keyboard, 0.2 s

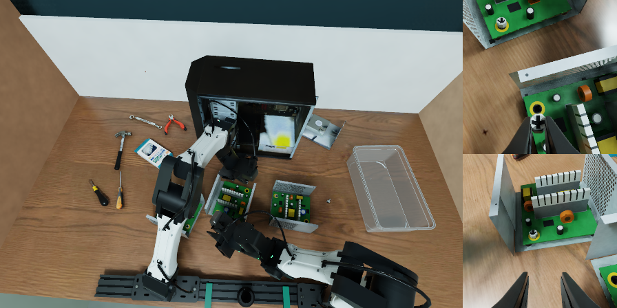R -63 777 167, -79 48 39, 49 10 87, 23. L 44 781 339, 50 79 -36, -56 -3 -83, 10. Camera 870, 0 87 50, 100 0 0

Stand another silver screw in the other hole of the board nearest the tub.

R> d47 r8 k4 e7 l3 L> d1 f10 k1 x6
